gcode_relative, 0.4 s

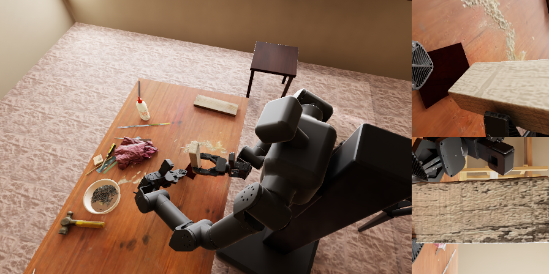R 377 51 109, 94 34 -3, 34 -94 1, 63. L 420 101 18, -27 -74 -61, -94 35 -1, 0. Camera 49 486 1167, 28 -47 -84, -86 -51 -1

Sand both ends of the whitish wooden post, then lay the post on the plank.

T1 G91 G1 X0.6 Y2.6 Z-3.9 A0.4 B-0.8 C0.2 S21.6
